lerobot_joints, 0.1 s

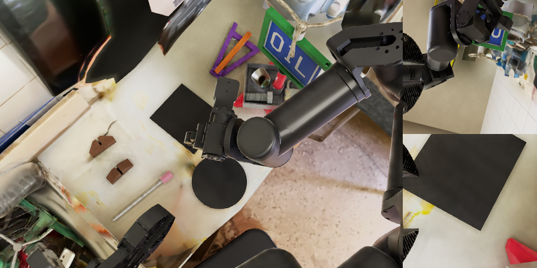R joints -88 -50 122 -129 -160 -45 -58, 385 -177 41, 23 -4 -97, -71 -69 -14, 61. L joints 23 29 5 -144 162 39 41, 248 12 375, 27 -96 8, 22 14 97, 19. Camera 146 6 1040, 25 -18 -95, -57 -82 0
{"right_j1.pos": -88.3, "right_j2.pos": -49.8, "right_j3.pos": 121.7, "right_j4.pos": -129.4, "right_j5.pos": -160.3, "right_j6.pos": -45.1, "right_j7.pos": -58.2, "right_grip.pos": 58, "left_j1.pos": 22.9, "left_j2.pos": 28.8, "left_j3.pos": 5.2, "left_j4.pos": -144.2, "left_j5.pos": 162.4, "left_j6.pos": 39.2, "left_j7.pos": 40.6, "left_grip.pos": 18}

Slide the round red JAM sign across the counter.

{"right_j1.pos": -93.0, "right_j2.pos": -47.3, "right_j3.pos": 130.2, "right_j4.pos": -131.2, "right_j5.pos": -160.3, "right_j6.pos": -47.6, "right_j7.pos": -61.0, "right_grip.pos": 60, "left_j1.pos": 22.9, "left_j2.pos": 28.8, "left_j3.pos": 5.2, "left_j4.pos": -144.2, "left_j5.pos": 162.4, "left_j6.pos": 39.2, "left_j7.pos": 40.6, "left_grip.pos": 19}
